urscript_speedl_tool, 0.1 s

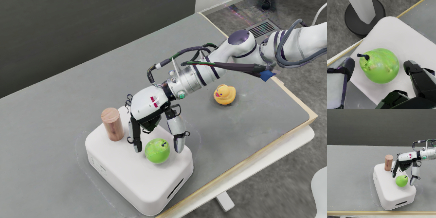R -23 618 296, 5 87 -49, -100 8 4, 78, tips 34 16 152, 32 121 160, 2 70 89, -17 70 84, -36 71 81. Camera 753, -1 84 55, 100 1 0

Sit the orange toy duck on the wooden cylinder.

speedl(in_tool([0.066, -0.008, -0.204, -0.04, -0.03, 0.02]), a=5)
rq_move(32)
set_thumb([0.000, 0.000, 0.000])
set_index([0.000, 0.000, 0.000])
set_middle([0.000, 0.000, 0.000])
set_ring([0.000, 0.000, 0.000])
set_little([0.000, 0.000, 0.000])
